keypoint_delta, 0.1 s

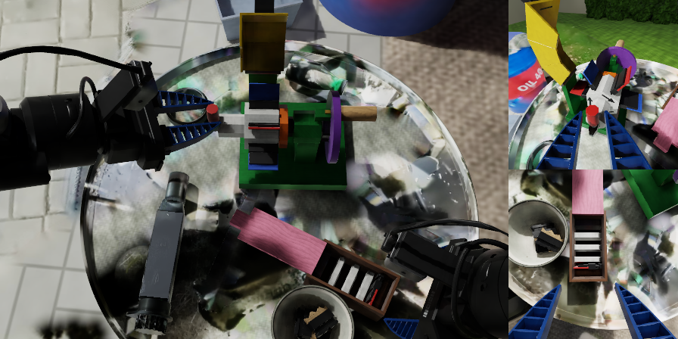R 192 718 145, -36 91 19, 46 0 89, 72. L -64 662 371, 89 34 30, 32 -1 -95, 28. Camera 797, 0 91 41, 100 0 0

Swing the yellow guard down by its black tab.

R500500500498500496502500504 L499483500497502505500502496
